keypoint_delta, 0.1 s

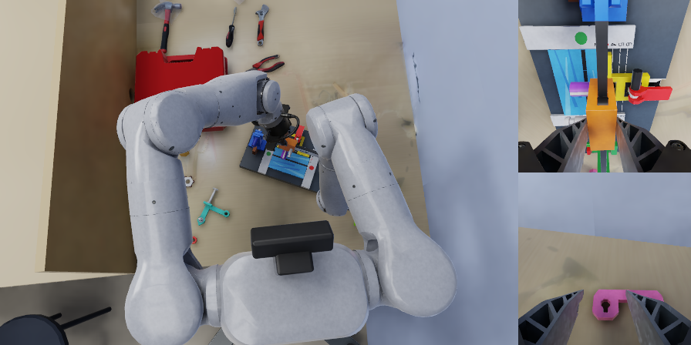R 412 1020 243, 81 58 13, 16 0 -99, 38. L 92 936 392, 36 93 -11, 34 -2 94, 22. Camera 1057, 0 95 30, 100 0 0

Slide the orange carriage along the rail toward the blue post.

R501505500500500504501500495 L499500500505499514496501489
